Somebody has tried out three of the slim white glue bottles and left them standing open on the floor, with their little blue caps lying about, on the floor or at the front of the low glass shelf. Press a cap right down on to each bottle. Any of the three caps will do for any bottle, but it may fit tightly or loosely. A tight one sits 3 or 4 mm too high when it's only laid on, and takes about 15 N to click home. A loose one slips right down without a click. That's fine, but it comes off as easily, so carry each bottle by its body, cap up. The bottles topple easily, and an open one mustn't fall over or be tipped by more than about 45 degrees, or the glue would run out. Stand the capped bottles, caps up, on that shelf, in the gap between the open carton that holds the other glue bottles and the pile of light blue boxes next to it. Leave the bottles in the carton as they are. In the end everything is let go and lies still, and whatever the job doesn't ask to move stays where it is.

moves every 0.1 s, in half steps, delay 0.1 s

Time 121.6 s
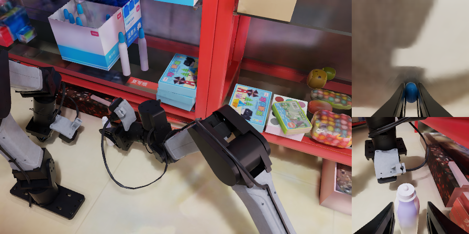C547 R445663388411523538539501592041 L393681391466594502489499401017

R499500496500500500493 L500498503501500502484
R499500496500500500494 L500498503500500500484
L498498504500500500485
L498500504500500500486
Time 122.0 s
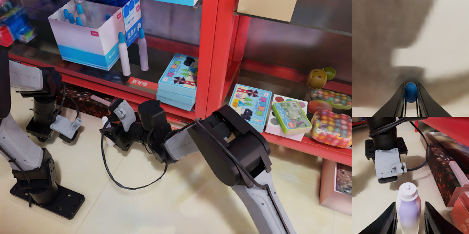C547 R445663388411523538539501592035 L393681390467594502489499401015

L498500504500500500486
hold
R500496500501500502494 L504476505502500496490
R500496500501500502494 L509452508502500493490
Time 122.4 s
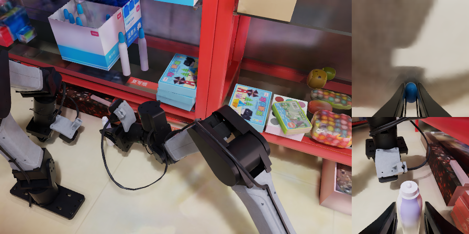C547 R445663388410523538539501592034 L393681390467594501489497401015

R500498500500500500489 L530434520509498478490
R500500500500500500492 L550430533516494465490
R500500500500500500474 L563444528518492454490
R500500500500500500477 L572456523516492448490
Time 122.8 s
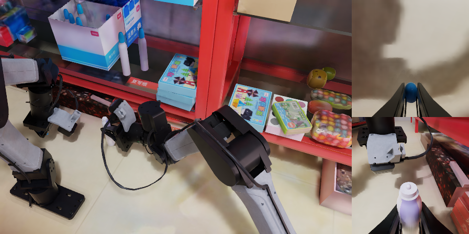C547 R445663388410523538539501592023 L397672389476597500490497401015

R500500500500500500478 L576462521515492446490
R500500500500500500478 L577462520514492445490
L576456518513490443490
L575450517513490443490
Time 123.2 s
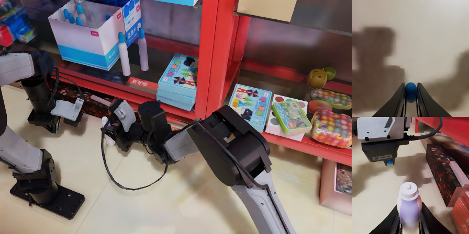C547 R445663388410523538539501592022 L407667389500600502494502400015

R502508499499500498490 L570442517514490442490
R503514498498500497490 L569438516514490442490
R503514498 L567430513514490442490
R502514499 L566426511514490442490
